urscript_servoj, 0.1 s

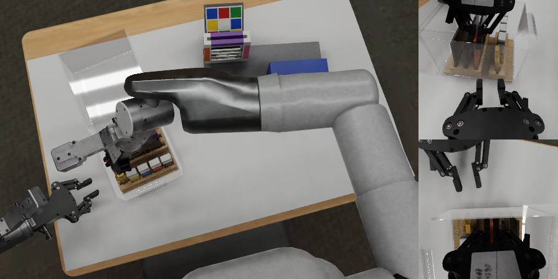R joints 79 3 -93 -81 44 52 36, 365 175 94, -1 43 -90, 99 15 6, 4. L joints -83 80 135 -93 -63 -38 -40, 324 235 66, 30 -89 -34, -95 -32 0, 22. Camera 116 32 1058, 24 -7 -97, -27 -96 0
servoj([1.3810, 0.0511, -1.6146, -1.4145, 0.7596, 0.9160, 0.6228]) # right
rq_move(240) # right
servoj([-1.4417, 1.3930, 2.3602, -1.6234, -1.0979, -0.6663, -0.7060]) # left
rq_move(175) # left

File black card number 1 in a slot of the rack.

servoj([1.3386, 0.0970, -1.6147, -1.4310, 0.7515, 0.8560, 0.6053]) # right
rq_move(255) # right
rq_move(173) # left
